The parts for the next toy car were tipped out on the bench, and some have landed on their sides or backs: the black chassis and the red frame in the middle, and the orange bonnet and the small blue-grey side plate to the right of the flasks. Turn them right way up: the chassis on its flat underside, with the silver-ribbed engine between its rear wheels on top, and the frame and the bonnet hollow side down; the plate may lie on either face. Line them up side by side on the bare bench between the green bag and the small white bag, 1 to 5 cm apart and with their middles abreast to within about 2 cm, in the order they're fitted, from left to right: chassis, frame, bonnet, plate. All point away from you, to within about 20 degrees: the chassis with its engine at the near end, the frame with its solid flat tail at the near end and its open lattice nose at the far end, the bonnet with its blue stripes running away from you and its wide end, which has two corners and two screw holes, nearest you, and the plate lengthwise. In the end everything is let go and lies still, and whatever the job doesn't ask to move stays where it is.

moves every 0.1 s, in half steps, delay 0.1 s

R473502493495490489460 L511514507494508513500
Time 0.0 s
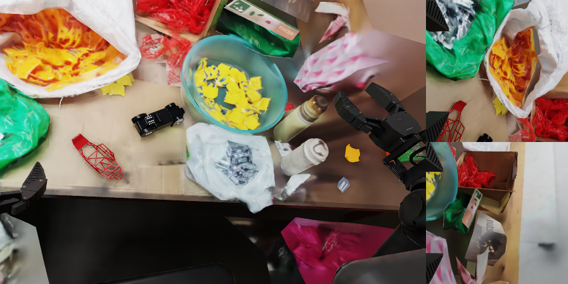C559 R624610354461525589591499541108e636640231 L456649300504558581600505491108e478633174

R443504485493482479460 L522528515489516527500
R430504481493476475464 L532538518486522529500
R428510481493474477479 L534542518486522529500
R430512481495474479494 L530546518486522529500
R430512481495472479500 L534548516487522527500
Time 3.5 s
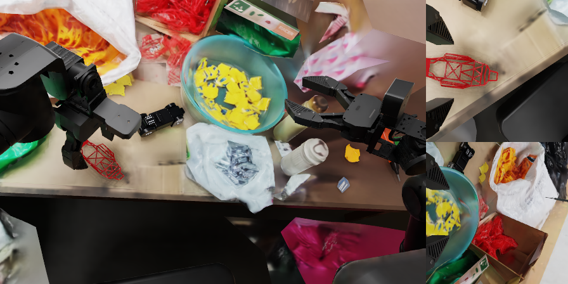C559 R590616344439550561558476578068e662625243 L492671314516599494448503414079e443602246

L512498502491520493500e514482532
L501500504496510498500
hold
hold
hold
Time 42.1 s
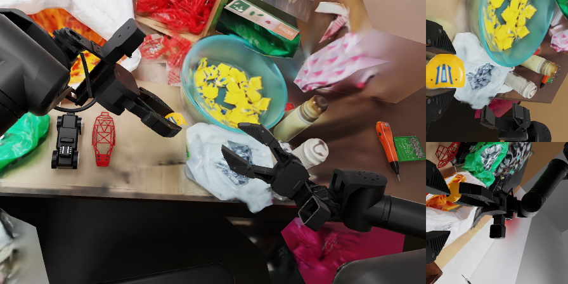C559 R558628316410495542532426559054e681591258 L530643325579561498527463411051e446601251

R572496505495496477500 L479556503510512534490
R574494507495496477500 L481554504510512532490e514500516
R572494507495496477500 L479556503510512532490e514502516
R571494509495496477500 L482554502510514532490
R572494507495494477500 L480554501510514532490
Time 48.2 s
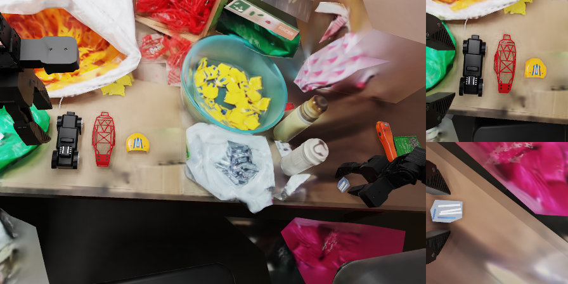C559 R678681319513598512435499576053e689563246 L468651318518598505517502402064e431583235

hold
hold
R502496502
R502494500
R500494500500500500460
R500496502502500500460
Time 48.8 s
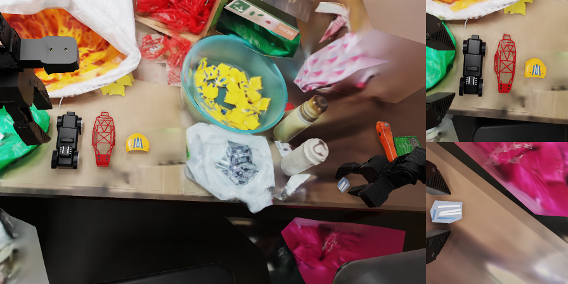C559 R678681318514598512435500576049e689563246 L468651318518598505517502402064e431583235

R498498504502500500460
R496502499500500500475
R496502498500500502477
R496502499500498502477
R498502500500498500477
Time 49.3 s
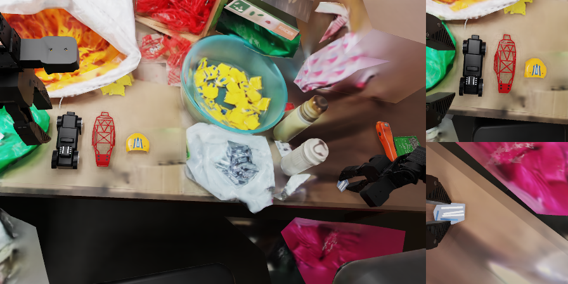C559 R678680319514598513435499576025e690562245 L468651318518598505517502402064e431583235

R498490498
R498478498
R502456500
R501440504
R501456508
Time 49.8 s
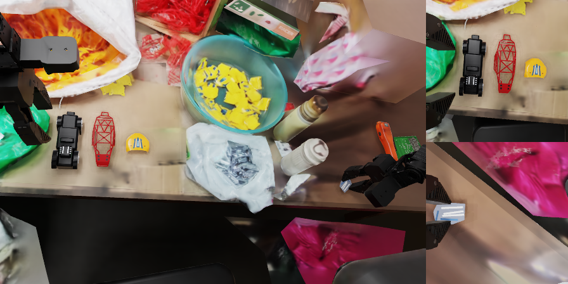C559 R678675318513598512435500576025e690559244 L468651318518598505517502402064e431583235

R501482506
R500496502
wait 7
R488458502499500504490
R475418503501498508490
R456400515506492513490
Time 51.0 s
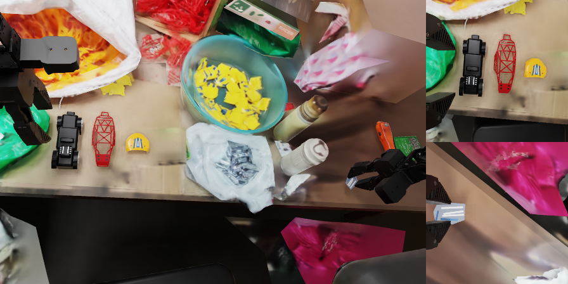C559 R675664318510599512434497575025e689554241 L468651318518598505517502402064e431583235

R436406514506490519490
R424424515505488523490
R424436515507488523490
R430454511507490521490
R438462510506490517490
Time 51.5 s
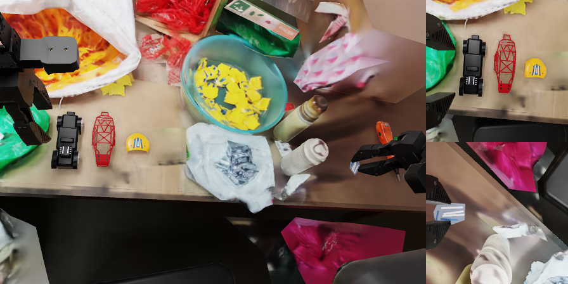C559 R656645321489598517429480568025e689548238 L468651318518598505517502402064e431583235

R438468508506490517490
R434470510506490519490
R434472510506490519490
R434474512508492519490e499502508
R432476510508492519490e499502508
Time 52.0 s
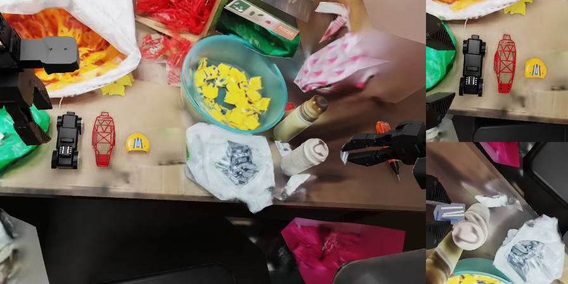C559 R640637324471593522429464560025e689549238 L468651318518598505517502402064e431583235

R435480504506490517490
R433482506506488515490
R431482507506488515490
R427484507508490515490
R429486507508490513490
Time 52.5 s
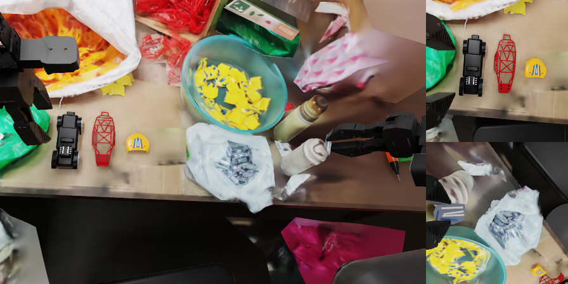C559 R622632325457587524430451551025e689553241 L468651318518598505517502402064e431583235

R429490507509488509490
R428492509509490507490
R427494507507490505490
R427496507507488505490
R425500507508488503490
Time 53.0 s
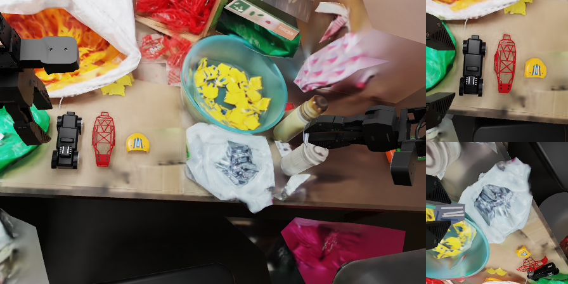C559 R607631327450583525428444542025e689560246 L468651318518598505517502402064e431583235

R427504507508488499490
R425504505508486499490
R425506507508488497490
R427512507509488495490
R425512503507486493490
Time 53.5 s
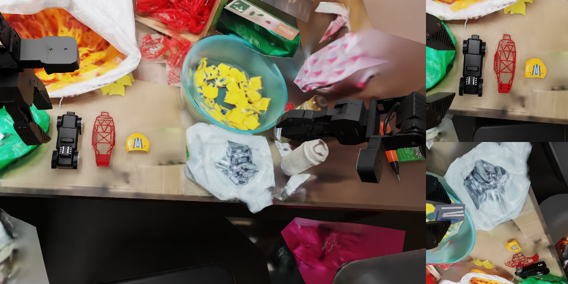C559 R587633329450583526422444528025e684576257 L468651318518598505517502402064e431583235

R427516503507486491490
R425518503507486489490
R429524503506486487490e436578556
R429526503504486484490e428572557
R429530503502486484490
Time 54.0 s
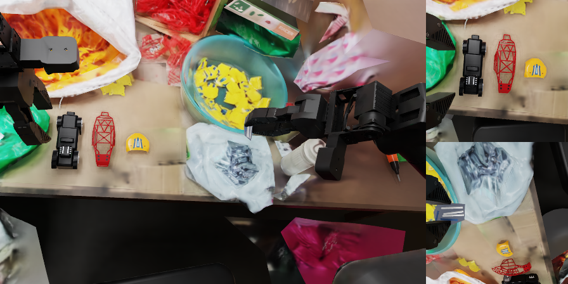C559 R572639330458587525413453516025e673592270 L468651318518598505517502402064e431583235

R431530503502486482490
R433532502503486480490
R433534502503486480490
R435536502503484480490
R437536502503484480490
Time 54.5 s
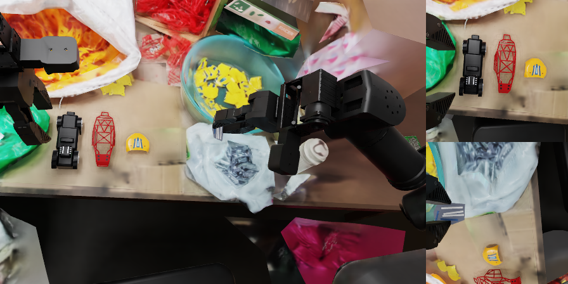C559 R557647331471593523405470504025e653601283 L468651318518598505517502402064e431583235

R437538502501486480490
R437540502501486480490
R441542503501486480490e419478538
R443544501501486480490e421470536
R451546506501486480490
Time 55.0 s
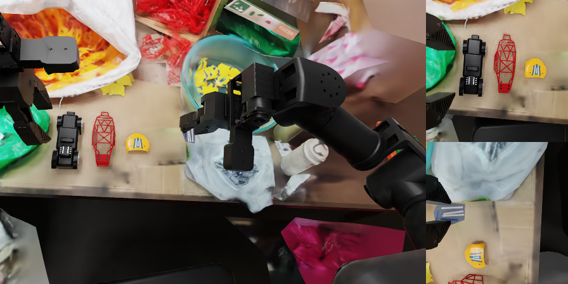C559 R542657331486597521401487491025e632601292 L468651318518598505517502402064e431583235

R453550504498488482490
R467560502500492488490
R478566499501496494490
R494566497e480502499
R499564494e488504498
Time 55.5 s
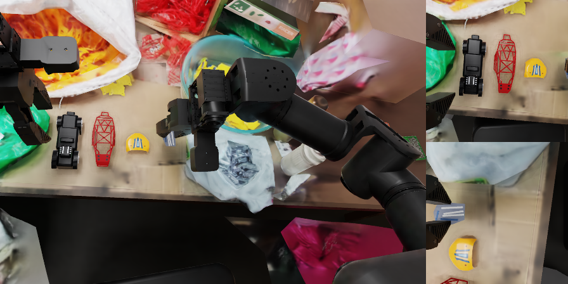C559 R533671332494598521401497484025e617600295 L468651318518598505517502402064e431583235

R506546501
R502534500
R501520496498500498520
R501510496498500498520
R498504498500500500517
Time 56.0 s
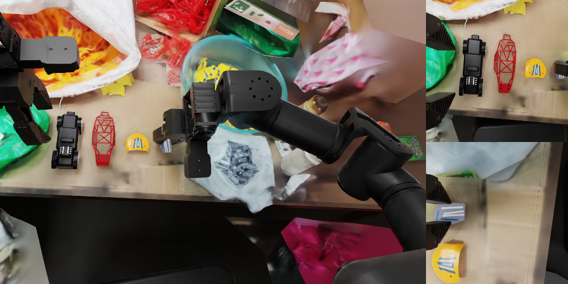C559 R533679332495598520401498484036e616601295 L468651318518598505517502402064e431583235

R500502498500500500507
R501482492
R503462488
R502438488
R501422490
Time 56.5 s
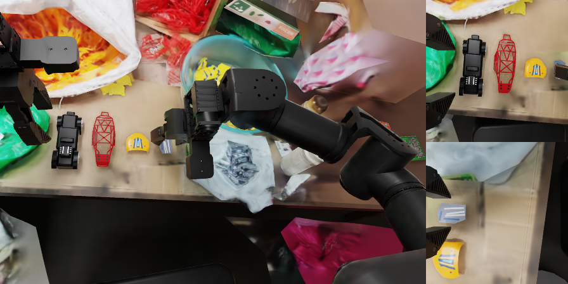C559 R534673330496598519401499484043e618599296 L468651318518598505517502402064e431583235

R500414488
R500414488e518454518
R499448494e512462514
R503482504
R504502501
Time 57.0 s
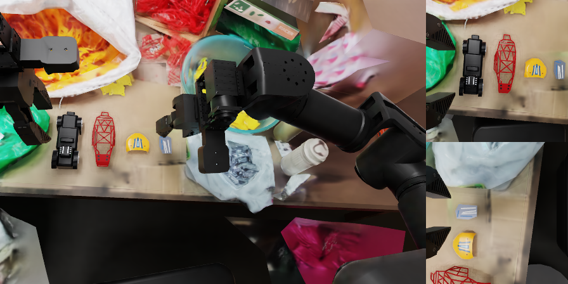C559 R534658328495598520401498483043e621593298 L468651318518598505517502402064e431583235

hold
hold
hold
hold
hold
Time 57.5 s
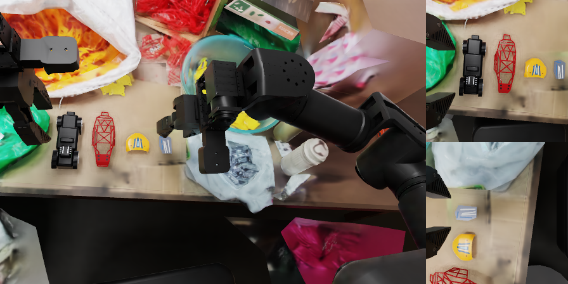C559 R534658328495598520401498484043e621593298 L468651318518598505517502402064e431583235

hold
hold
hold
hold
hold
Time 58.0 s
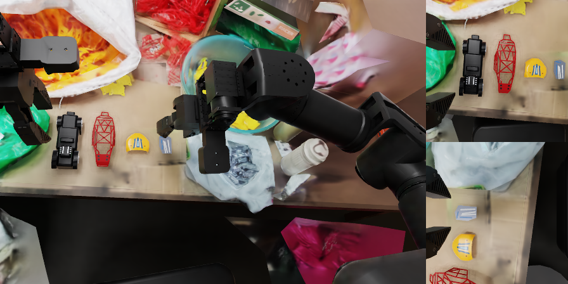C559 R534658328495598520401498484043e621593298 L468651318518598505517502402064e431583235

hold
hold
hold
hold
hold
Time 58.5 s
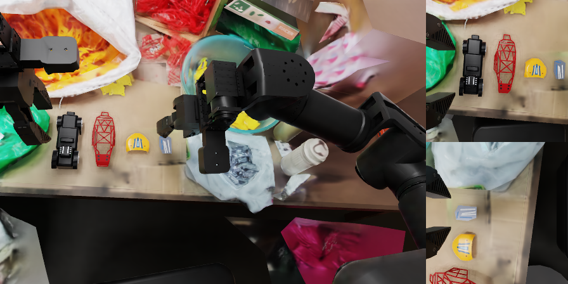C559 R534658328495598520401498484043e621593298 L468651318518598505517502402064e431583235

done
